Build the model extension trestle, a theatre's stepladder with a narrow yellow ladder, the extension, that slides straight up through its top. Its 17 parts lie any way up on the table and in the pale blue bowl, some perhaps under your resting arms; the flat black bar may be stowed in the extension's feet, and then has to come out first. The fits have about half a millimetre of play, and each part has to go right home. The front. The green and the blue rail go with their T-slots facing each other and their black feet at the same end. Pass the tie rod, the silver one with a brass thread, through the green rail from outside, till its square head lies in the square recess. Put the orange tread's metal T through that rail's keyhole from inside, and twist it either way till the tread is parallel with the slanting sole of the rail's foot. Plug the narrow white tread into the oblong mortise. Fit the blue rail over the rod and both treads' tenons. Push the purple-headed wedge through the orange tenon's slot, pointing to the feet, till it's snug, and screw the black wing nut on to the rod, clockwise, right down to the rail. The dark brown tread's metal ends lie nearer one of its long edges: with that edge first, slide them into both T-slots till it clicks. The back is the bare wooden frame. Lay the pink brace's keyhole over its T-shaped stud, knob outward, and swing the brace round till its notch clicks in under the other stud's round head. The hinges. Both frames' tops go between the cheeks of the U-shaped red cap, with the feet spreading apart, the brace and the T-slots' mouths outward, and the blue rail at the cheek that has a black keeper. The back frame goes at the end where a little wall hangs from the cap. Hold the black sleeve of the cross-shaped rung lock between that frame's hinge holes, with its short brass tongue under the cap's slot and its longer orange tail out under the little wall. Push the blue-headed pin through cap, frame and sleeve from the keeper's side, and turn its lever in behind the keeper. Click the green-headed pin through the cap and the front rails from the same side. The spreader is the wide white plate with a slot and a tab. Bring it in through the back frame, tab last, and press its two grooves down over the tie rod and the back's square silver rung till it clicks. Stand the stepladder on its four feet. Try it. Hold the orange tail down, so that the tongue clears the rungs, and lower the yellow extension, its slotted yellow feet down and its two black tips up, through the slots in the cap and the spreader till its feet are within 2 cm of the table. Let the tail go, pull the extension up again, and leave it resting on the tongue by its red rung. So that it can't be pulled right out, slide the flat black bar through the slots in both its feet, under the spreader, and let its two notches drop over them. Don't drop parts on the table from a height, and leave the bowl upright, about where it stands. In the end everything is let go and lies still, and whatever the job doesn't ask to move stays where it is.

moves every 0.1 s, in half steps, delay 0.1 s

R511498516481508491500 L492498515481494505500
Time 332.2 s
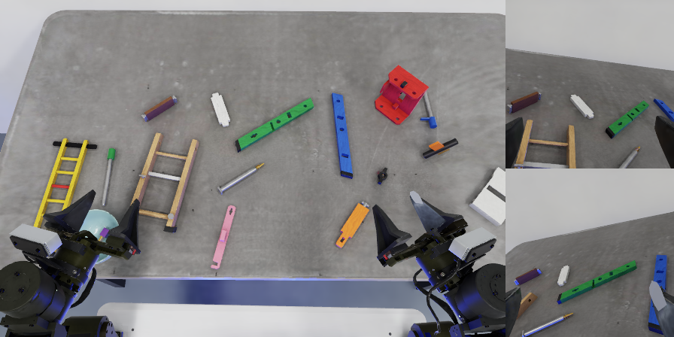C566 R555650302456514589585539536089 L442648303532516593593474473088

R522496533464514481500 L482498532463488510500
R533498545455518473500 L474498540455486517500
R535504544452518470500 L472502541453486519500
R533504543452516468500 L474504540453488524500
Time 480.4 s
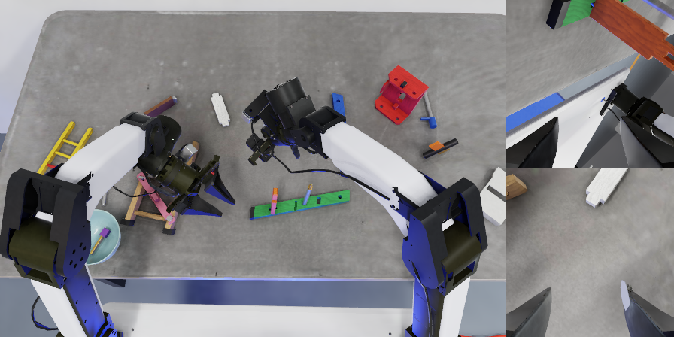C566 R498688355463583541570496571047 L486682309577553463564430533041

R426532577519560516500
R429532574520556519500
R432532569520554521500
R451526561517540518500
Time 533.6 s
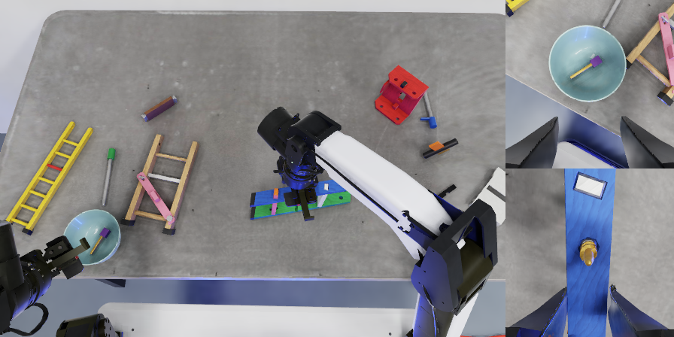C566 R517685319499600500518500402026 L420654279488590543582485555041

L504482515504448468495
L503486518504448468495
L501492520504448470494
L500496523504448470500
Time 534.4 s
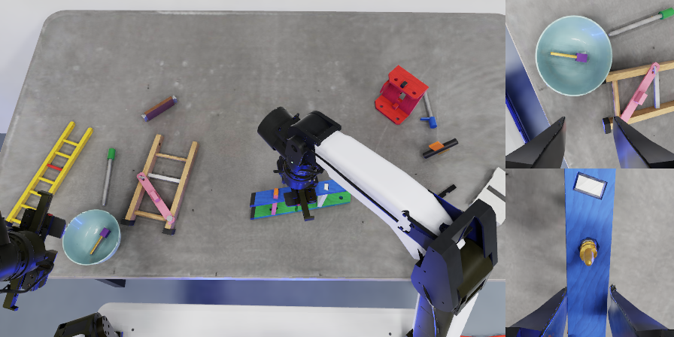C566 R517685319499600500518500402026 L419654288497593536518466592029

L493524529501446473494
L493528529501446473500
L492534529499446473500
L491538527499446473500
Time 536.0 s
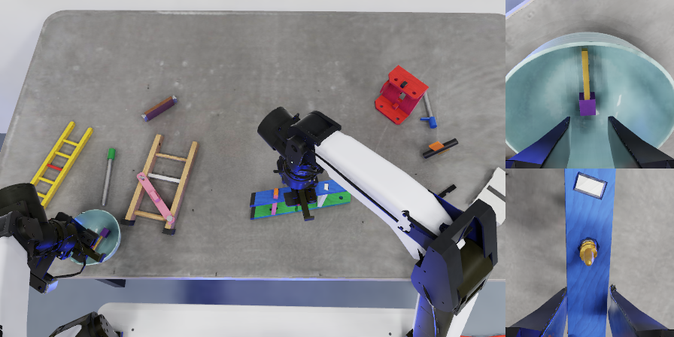C566 R517685319499600500518500402026 L414695300512596526413497549024

L501498504
hold
L504498499
L504498499
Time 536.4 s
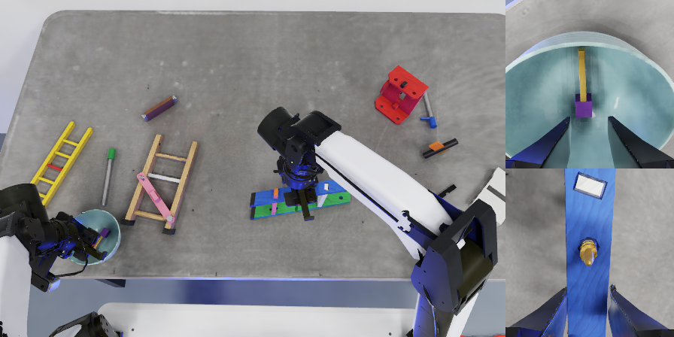C566 R517685319499600500518500402026 L414695300511596527413497549024

L504498499
hold
hold
hold
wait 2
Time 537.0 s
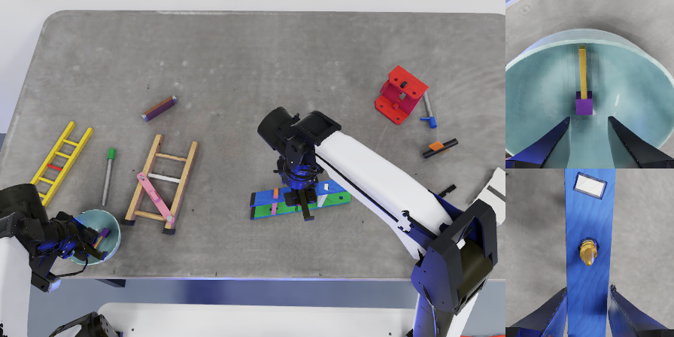C566 R517685319499600500518500402026 L414695300512595527413497548024

hold
L505516505
L509528510498500499500
L507524510
L503520510
L502520508
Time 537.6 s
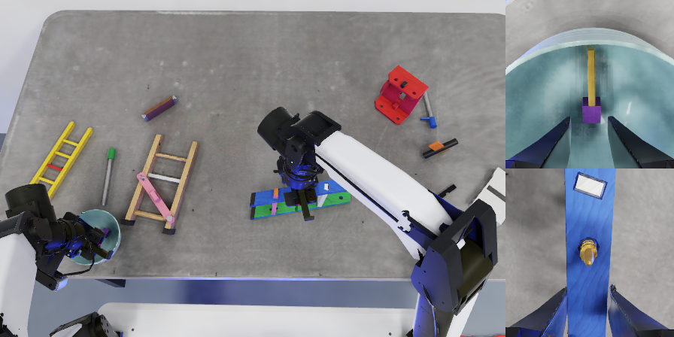C566 R517685319499600500518500402026 L416700301514596526413499549024

L502518508
L502516508
L500512506
L500512506
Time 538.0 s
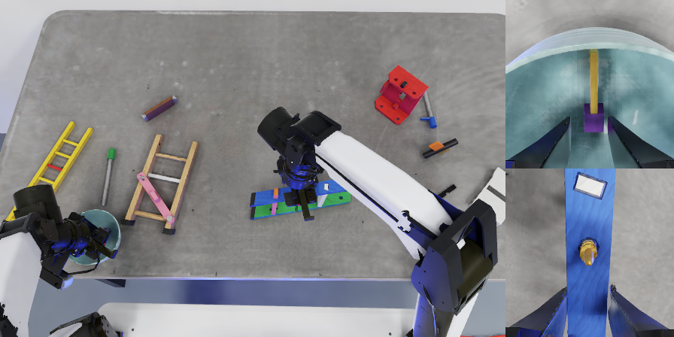C566 R517685319499600500518500402026 L417703302514595526413499549024

L500514506
L499514504
L499508502
L498504501
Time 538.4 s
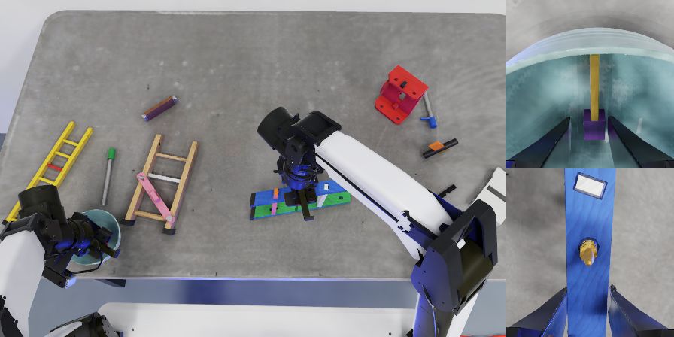C566 R517685319499600500518500402026 L417705303514595527413499549024

L498502501499500502475
L498502501499500502475
L498500501500500500487
L496500501500500500487
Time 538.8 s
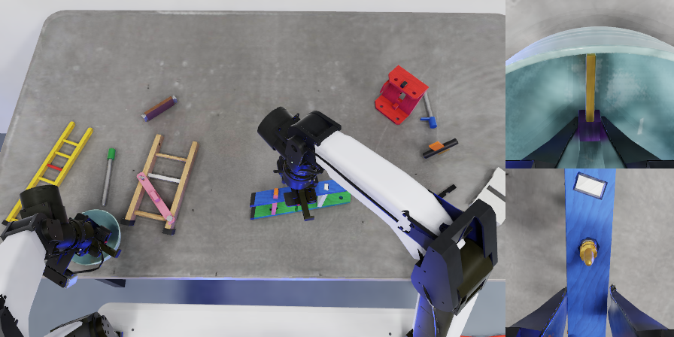C566 R517685319499600500518500402026 L417705303514595527413499549013

L498500499500500500487
hold
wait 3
R499502498500500500518 L498480501
R499502498500500500518 L498458501
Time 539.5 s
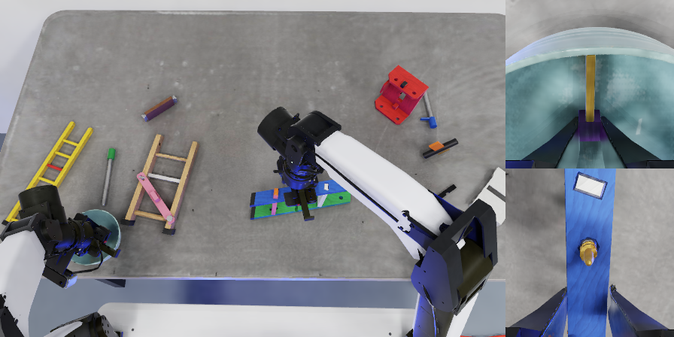C566 R517685319499600500518500402034 L417703303514595527412499548013

R501472498500500500515 L498446501
R500436500 L499446498
R506408498500494500500 L501466496
R512400492496486501500 L499486496
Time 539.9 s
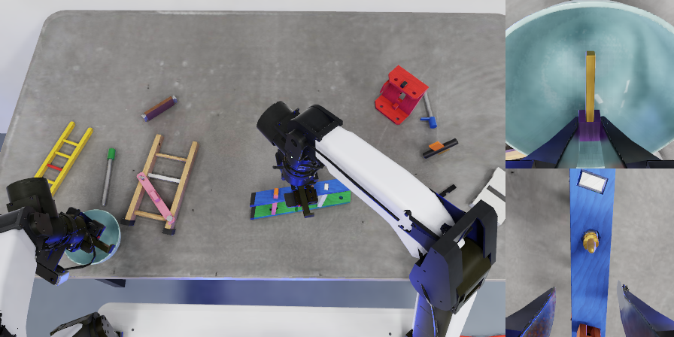C566 R516677320499600500518500402042 L417695303514595528412499548013

R523418487490468503500
R531442485485452504500
R532466489484442509500 L499496502
R531478491486440510500 L499496502
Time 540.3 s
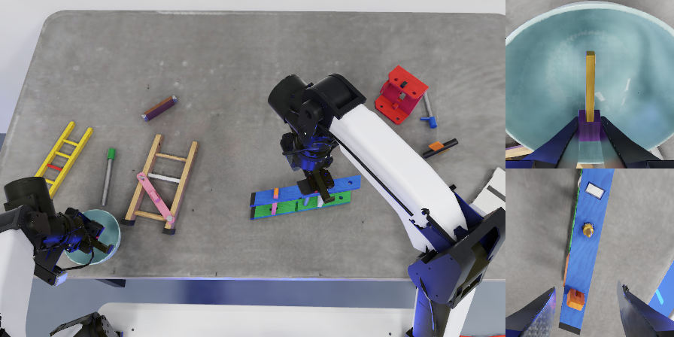C566 R520665318495600492541494409042 L417695303514595527412499548013

R527488499492440515500 L499476502
R522492504495440518500 L501456502
R519496509498440521500 L516436512501508502490
R519498509498440523500 L530428519498516501490
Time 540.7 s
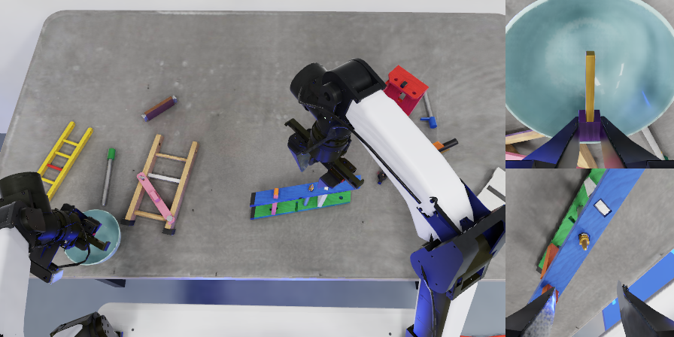C566 R525665319488598482574497432042 L418686305514595527414498552013

R519500509501440525500 L552422531498524499490
R521502509501440527500 L569422539496530499490
R521502509504442528500 L583428543498534499490
R523502508506442528500 L585436543498536499490
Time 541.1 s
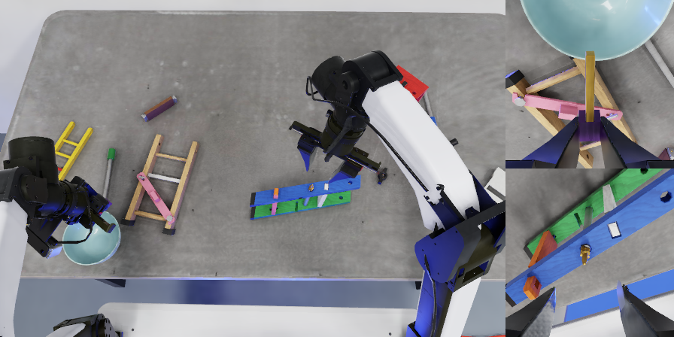C566 R529666321480595477590509458042 L430672313519595524426498567013

R523502508508442529505 L592446539498536499490
R523504508509444531505 L598452539498536499490
R522504506511444532500 L603460536498534501490
R522502506513446534500 L607466533498534501490
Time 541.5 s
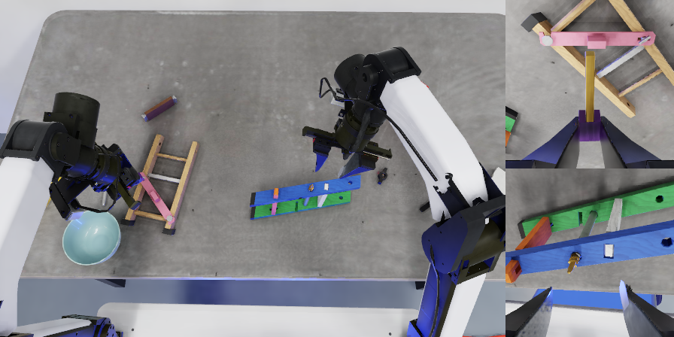C566 R535669322470591471595529493046 L452662322526595517447499585013

R521500507516446535500 L609476526498534501490
R521500509516448537500 L612482521498534501490
R521502509519448538500 L614490514498534501490
R522502506521450538500 L615496510498532501490
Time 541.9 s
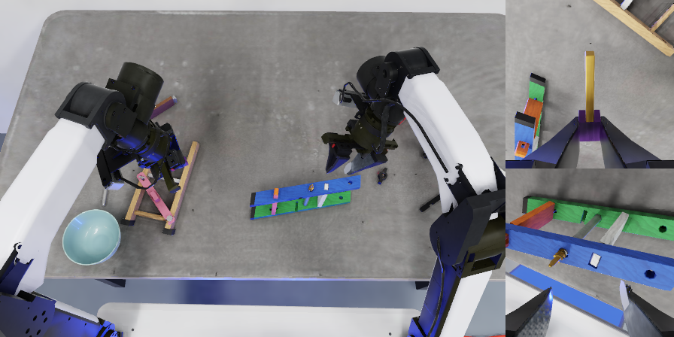C566 R541670324460586468584548524046 L474658326530595511469499595013

R520500505525452539500 L617504503498532501490
R520498505525452539500 L618510498498532501490
R519496507530454540500 L616518491498530501490
R520496505530456541500 L614524485500530500490
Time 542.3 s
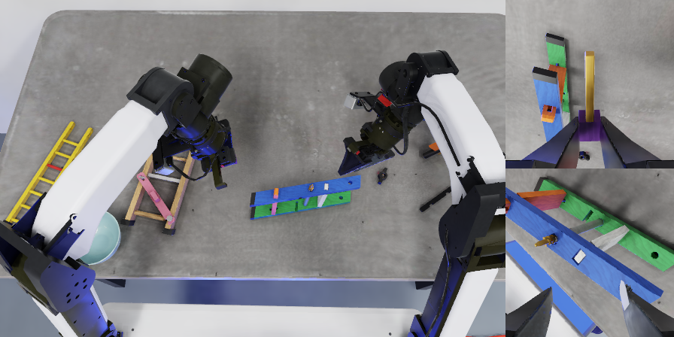C566 R546672325450580468562559552046 L497660325531595504489500599013

R518496503534458540500 L612532477500530500490
R518496503536460540500 L611536475500530500490
R516494504538462539500 L608544470500532500490
R516492506540464541500 L605550467500532500490
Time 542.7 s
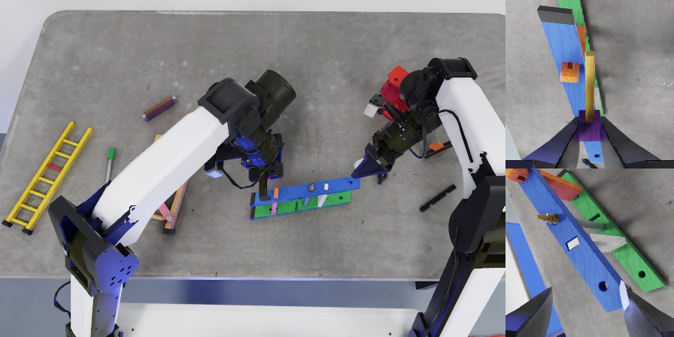C566 R550674325441575469537559572046 L515666320531595498507500600013

R516492504542464540500 L590560465499534498490
R513492503544466540500 L579568462499534498490
R510492499544470540500 L528554480499524498490
R508490500547472541500 L484538494500516500490
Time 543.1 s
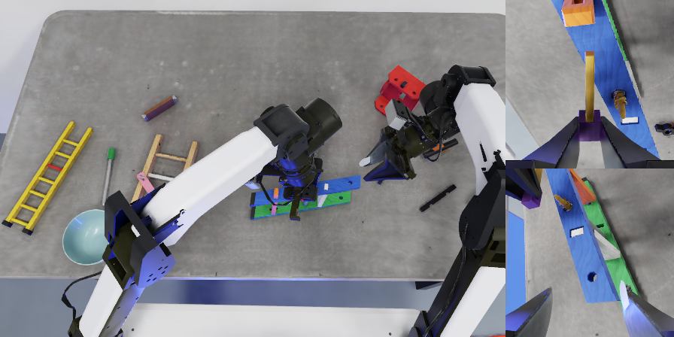C566 R555675325429565474506542591046 L528679313530595490528501596013

R502488493547474541500 L474514505502506499490
R496488487547476541500 L491500507
R476502490549480536500 L504500501
R460516499552484531500 L503506497
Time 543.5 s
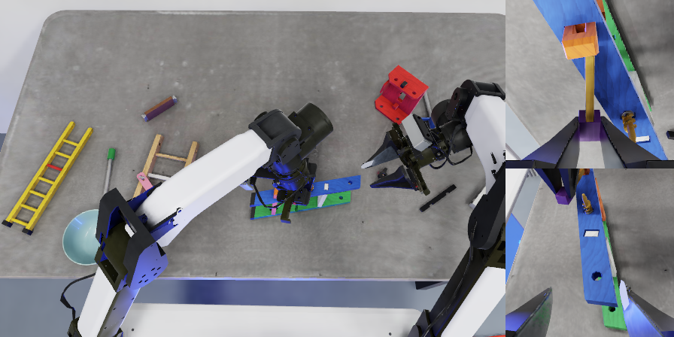C566 R554677323418554480486516598046 L525679314531595491529500596013

R449522504539490520500 L501504498
R447518502524494512500
R466504503512498505500
R485492504505502503500
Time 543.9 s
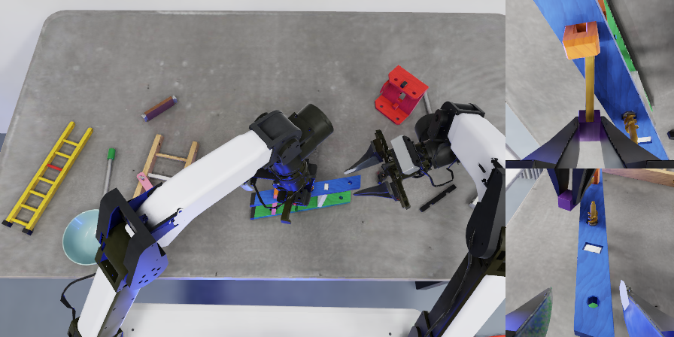C566 R547682323416551482481502598046 L525679314531595491529500596013

R497488503
R496488501
R496488501
R496486501
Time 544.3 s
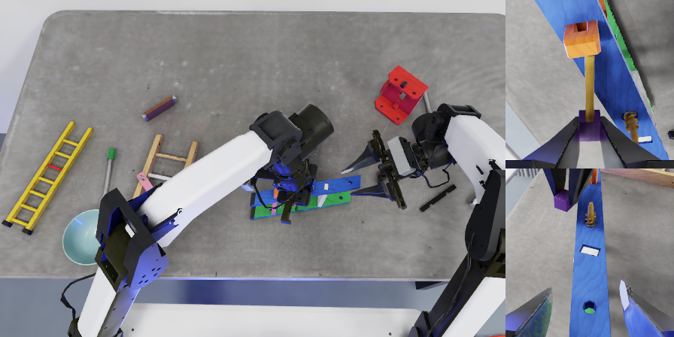C566 R547682323416551483481501598046 L525679314531595491529500596013

R496486501
R496486501
R496488501
R496488501
R496490501
R498490501
R498492501
R498492501
R498490501
R498490501
R498492501
R498492501
R498492501
R498492501
R498492501
R498492501
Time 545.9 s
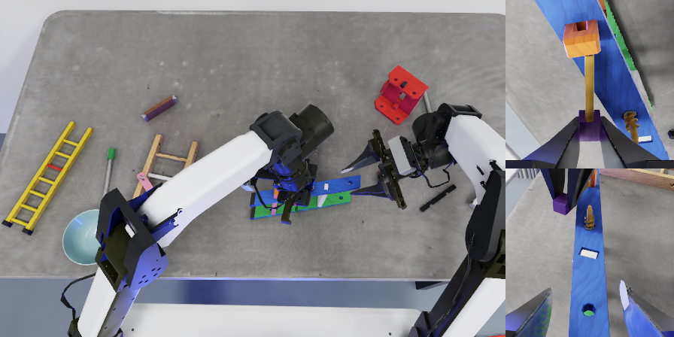C566 R546681323415551484482501598046 L525679314531595491529500596013

R498494501
hold
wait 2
R487504499
R477510498
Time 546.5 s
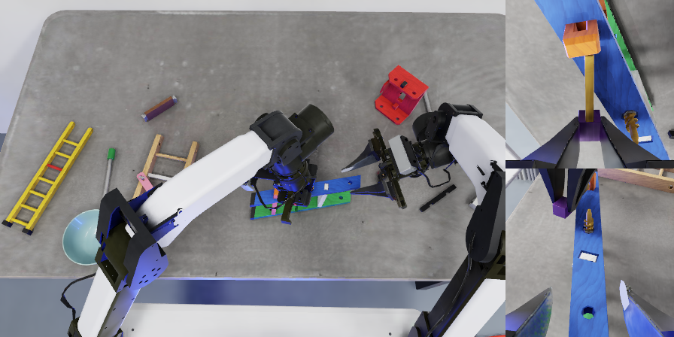C566 R545681323415550484482501598046 L525679314531595491529500596013

R474512497502498501500
R479512498
R485508500
R487508499
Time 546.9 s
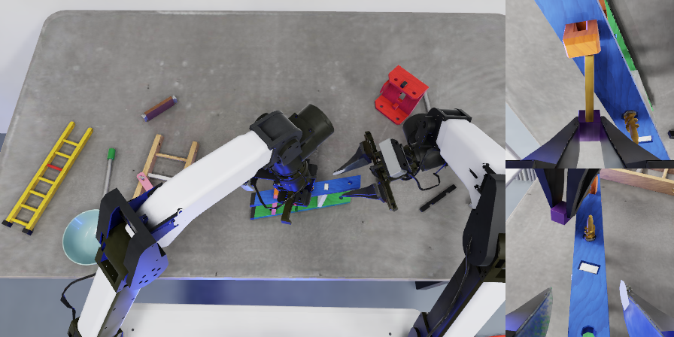C566 R541683322415550484481500598046 L525679314531595491529500596013

R487508499
R485508500
R485508500
R490506501
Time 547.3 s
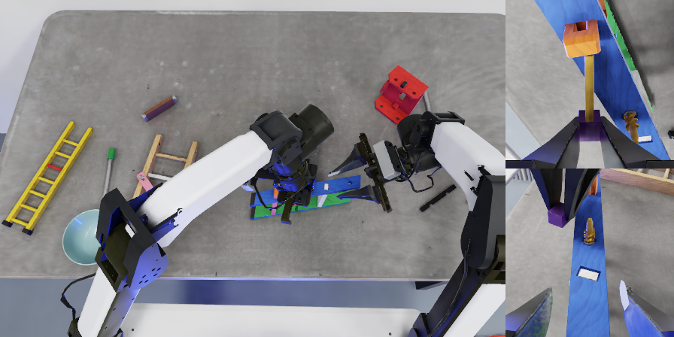C566 R539684322415550484481500598046 L525679314531595491529500596013

R494504500
hold
R498502501500500500460
R498502501500500500460
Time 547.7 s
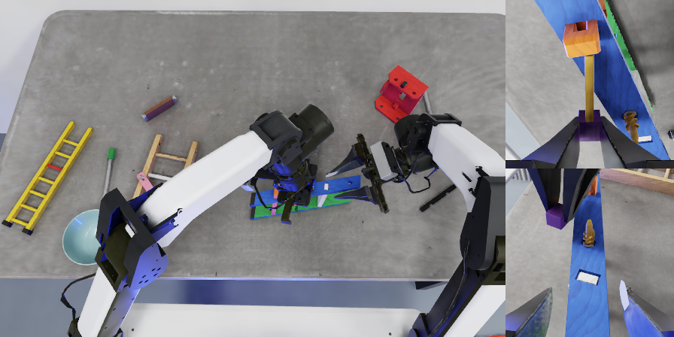C566 R539684322415550484481501598029 L525679314531595491529500596013

R500502500502500499468
R500502500502500499476
R498502501502500499476
R498502501500500500476
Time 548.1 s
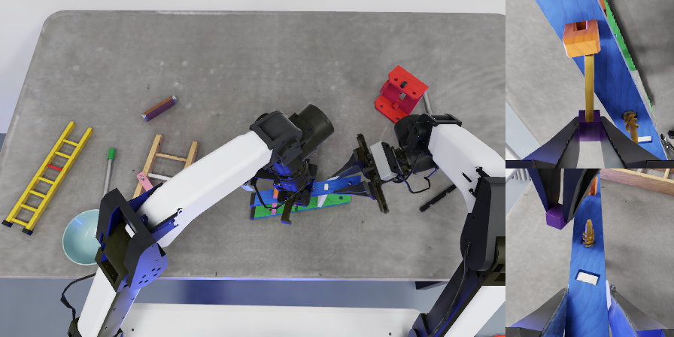C566 R539684322415550484482500598026 L525679314531595491529500596013

hold
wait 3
L500506500501500504490
L498510501502500506490
L498508501
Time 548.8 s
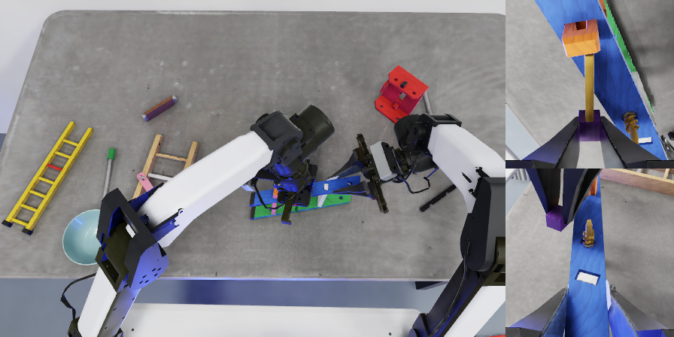C566 R539684322415550484482500598026 L525681314529595491530500596013

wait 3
L496498501500498500490
L492496502501496502490
L490496501501492502490
L488498501498490501490
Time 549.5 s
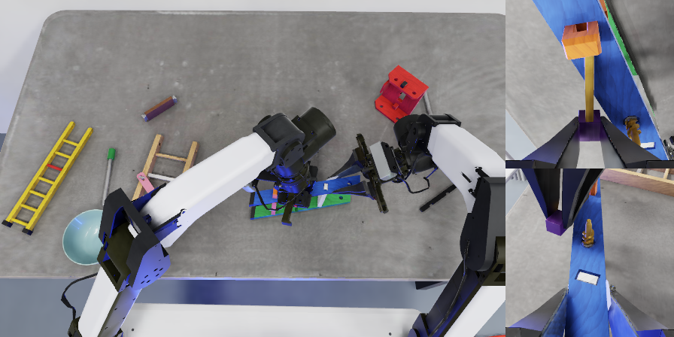C566 R538684322415550484482500598026 L524681313528596492528500596013

L491498505500484500490
L494496510500482500490
L495496512500480500490
L495498512500480500490
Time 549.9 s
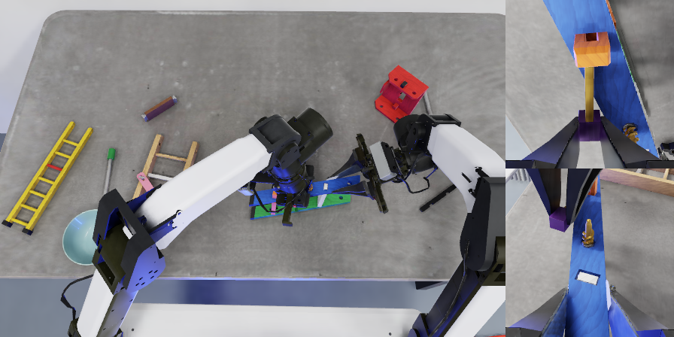C566 R538684322415550484482500598026 L524681314529596494520500598013

L489498511500484500490
L484498509501492502490
L479498508
L475498507
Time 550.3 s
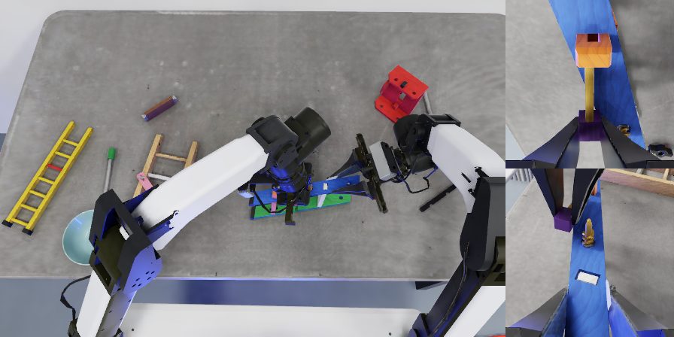C566 R538684322415550484482500598026 L524680315531595495514500599013

L469500507
L500500500500500500490
R504502499 L500500500500500500490
R504502499
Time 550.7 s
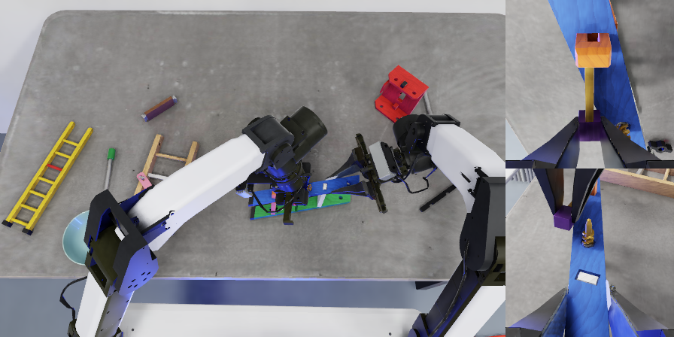C566 R538684322415550484482500598026 L524680315532594495515500599013

L496500501
L496500501
L494500502
L499498498501510502490
L504500493501520504490
L507500490501526504490
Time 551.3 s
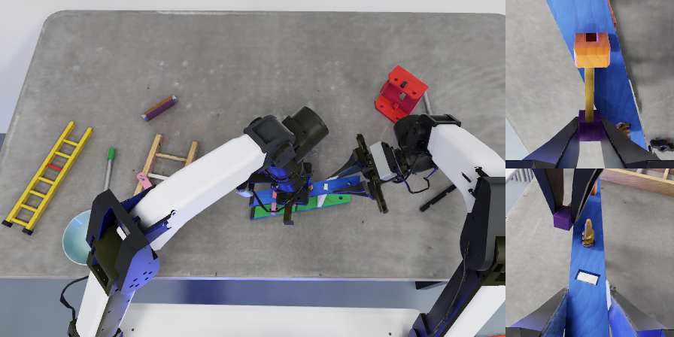C566 R539684322415550484482501598026 L524680315531595493522500598013

L508500492501520502490
L505498495500512500490
L501496498
L501496498
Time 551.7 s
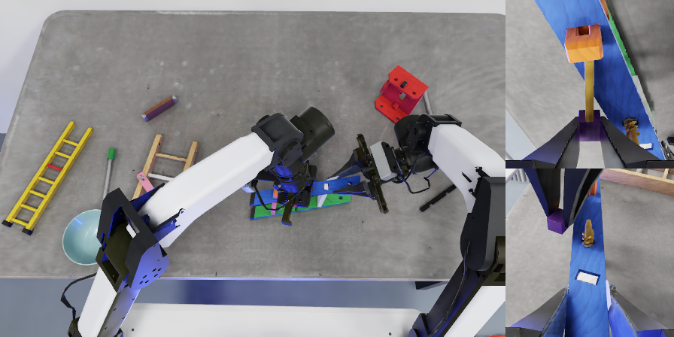C566 R539684322415550484482501598026 L525680314529595492528500596013

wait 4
L498498501
L494498502
L492500502500494500490
L492500502500488500490
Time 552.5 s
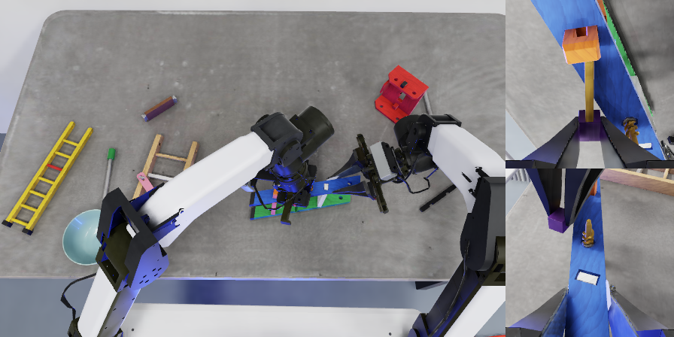C566 R539684322415550484482500598026 L524681314529595492528500596013

L495496505500482500490
L496496509499480498490
L494498510500480500490
L493498512500482500490
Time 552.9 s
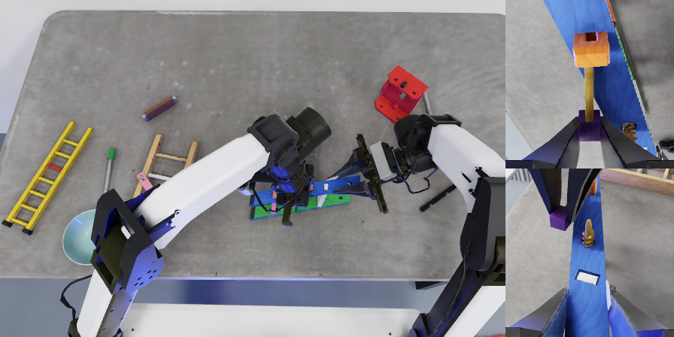C566 R539684322415550484482500598026 L524680315531595494518500598013

L488500510500488500490
L483500507500492500490
L485498504
L486498502
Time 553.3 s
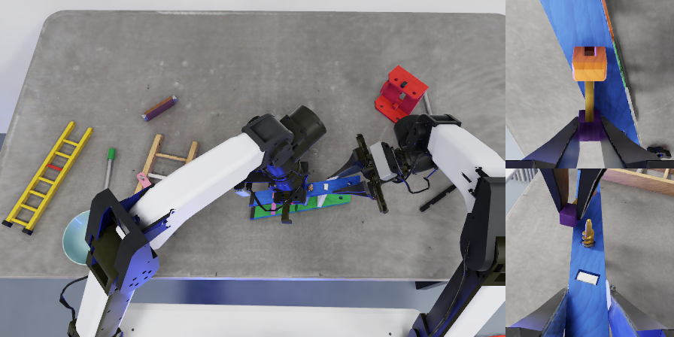C566 R539684322415550484482500598026 L522680316531595495514501599013

L484498502
L484498502
L490498501
L496498499
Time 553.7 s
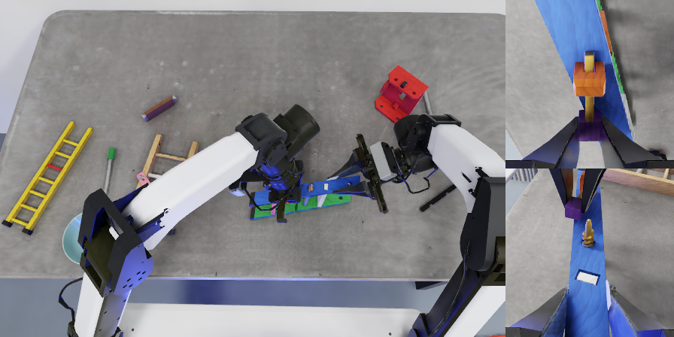C566 R539684322415550484482500598026 L520680316530595495513501599013

hold
hold
L498498501502500499514
L500498500500500500511
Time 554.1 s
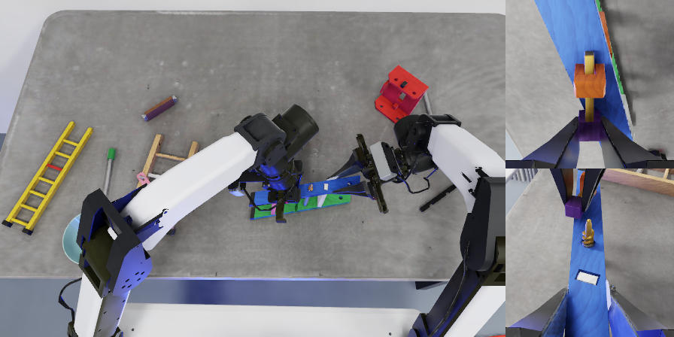C566 R539684322415550484482500598026 L520680316531595496513500599019

L500500500500500500508
hold
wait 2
L492470500
L482442503
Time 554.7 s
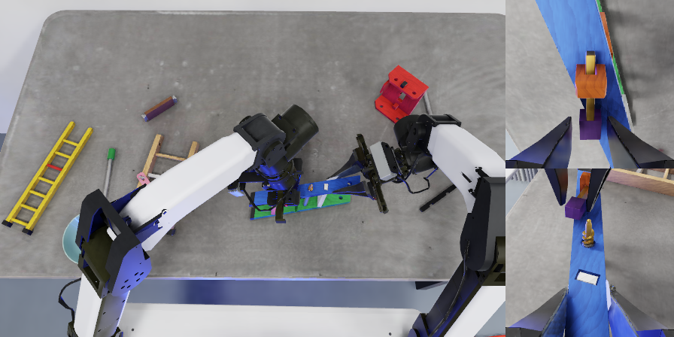C566 R539684322415550484482500598026 L519679316530595495513501599023

L480440501510518506500
L480458495518536512500
L485484492522550519511
L492498494522554519511
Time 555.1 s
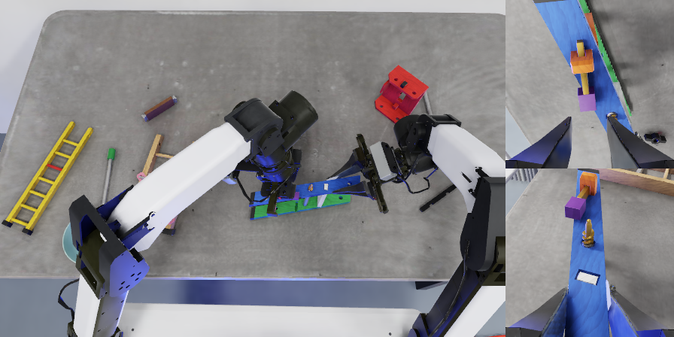C566 R539684322415550484482500598026 L517669316526597499530493595028

L493508498522556521520
L493508498522556521515
L496506499522558521520
L498506499520558521513
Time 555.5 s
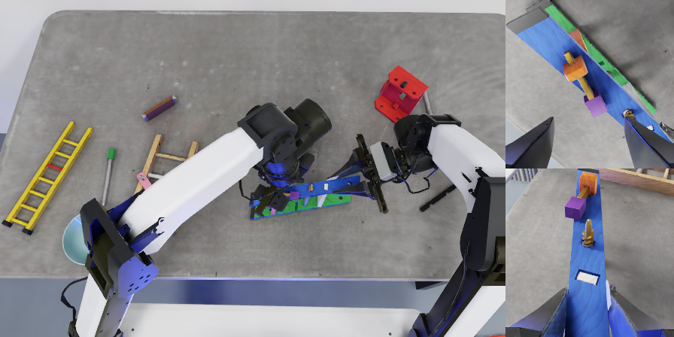C566 R539684322415550484482500598026 L516671314514599506566486574056

L496506499520558521514
L494504502519558524509
L497500503519558524505
L496502501517556524500
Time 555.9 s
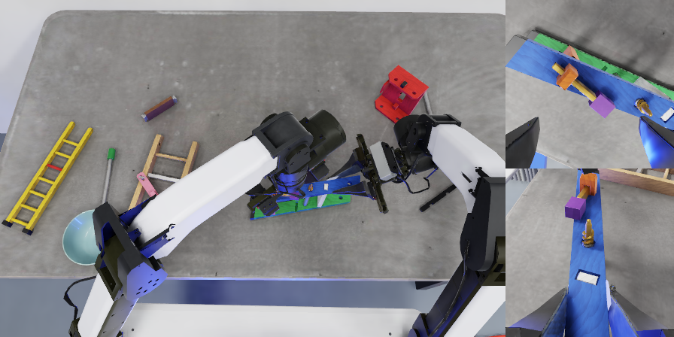C566 R539684322415550484482500598026 L516671314505599513589490545067

L496500501517556524500
L497500503515558525500
L497502505516558527500
L497502505514558527500
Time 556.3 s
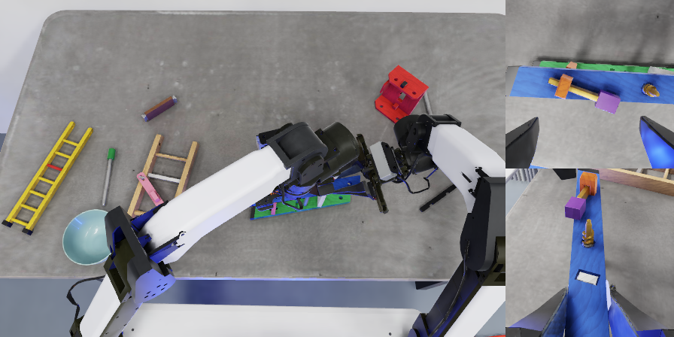C566 R539684322415550484482500598026 L515671313496598521599502510067

L496514509513550525500
L496526516510544522500
L497522513506526515500
L503508510505510505500
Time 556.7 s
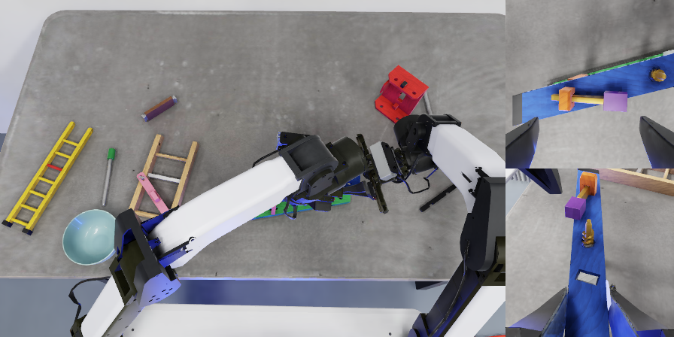C566 R539684322415550484482500598026 L515674314491596526598513487067

L502502506
L502502506
L501500504
hold
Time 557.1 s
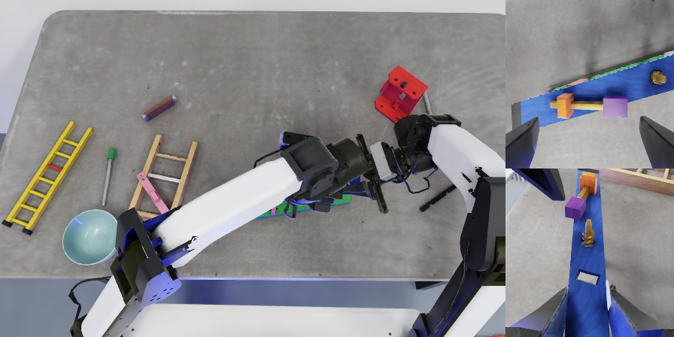C566 R539684322415550484482500598026 L515675314490596526598513487067

L501500504
L499498504
L499498504
hold
L501498504
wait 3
L499506504
L500512506
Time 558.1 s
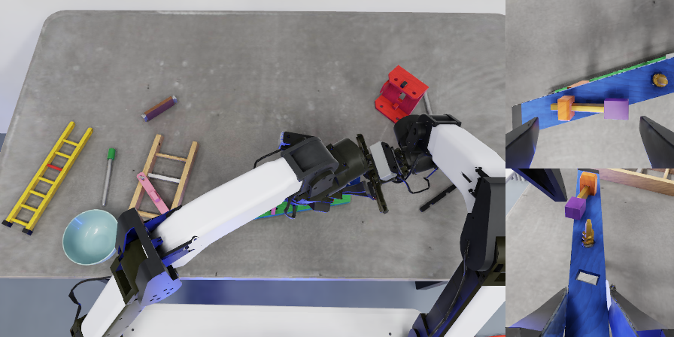C566 R539684322415550484482500598026 L515676314490596527598514487067

L500516506
L498516509
L498510507
L500508506
